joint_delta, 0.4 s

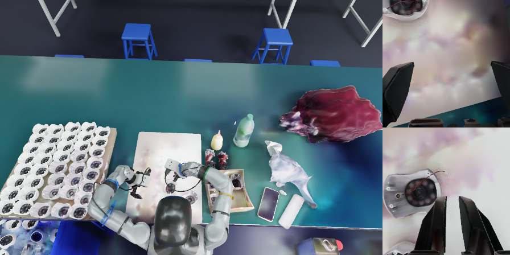R joints -100 -31 86 16 86 48 13, 322 32 81, 19 43 -88, 93 -36 2, 13. L joints -111 84 -125 2 -44 -9 -68, 237 177 99, -15 -44 -88, -97 24 5, 81. Camera -148 -29 1180, 57 -1 -82, 1 -100 2

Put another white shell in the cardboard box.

R502517474494533527465501 L500500500500500500500501
